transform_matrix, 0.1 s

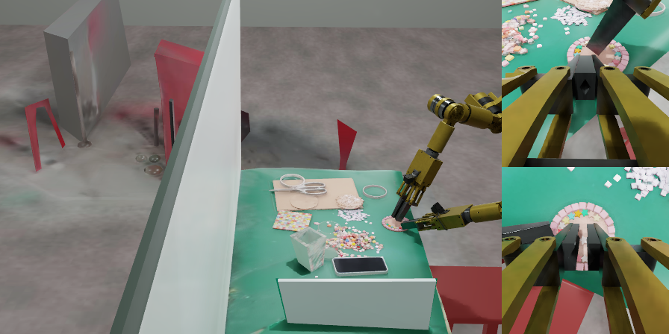R 635 -150 33, 40 17 -90, 40 -92 0, 9. L 614 -103 27, 63 -57 -52, -67 -74 0, 0. Camera 1068 1618 1117, 3 -89 -46, -100 -3 0
right matrix: 0.826 0.399 0.398 0.635 0.360 -0.917 0.171 -0.150 0.434 0.002 -0.901 0.033; gripper: 0.009
left matrix: 0.389 -0.669 0.633 0.614 -0.350 -0.743 -0.570 -0.103 0.852 0.000 -0.523 0.027; gripper: 0.000

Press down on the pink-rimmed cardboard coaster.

right matrix: 0.825 0.400 0.399 0.636 0.360 -0.917 0.174 -0.150 0.435 0.001 -0.900 0.032; gripper: 0.004
left matrix: 0.389 -0.669 0.633 0.614 -0.350 -0.743 -0.570 -0.103 0.852 0.000 -0.523 0.026
